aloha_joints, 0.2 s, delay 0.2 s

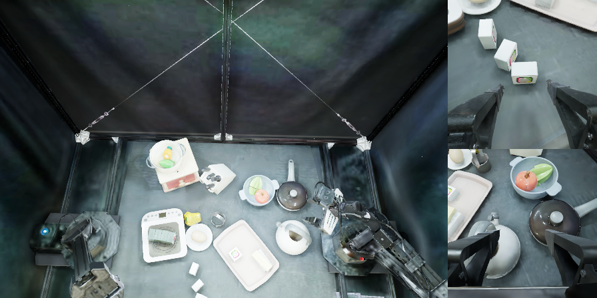R joints -57 -64 72 35 47 -46, 99 -297 137, 26 66 -70, 91 -42 -6, 59. L joints -48 43 -15 44 93 -129, -221 73 55, 75 -27 -60, -34 -94 0, 51. Camera -222 1 1247, 44 0 -90, 2 -100 2
[-0.835, 0.744, -0.258, 0.770, 1.625, -2.255, 0.86, -1.001, -1.117, 1.264, 0.608, 0.818, -0.811, 1.00]

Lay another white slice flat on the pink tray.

[-0.820, 0.747, -0.221, 0.783, 1.584, -2.280, 0.94, -1.001, -1.117, 1.264, 0.608, 0.818, -0.811, 1.00]
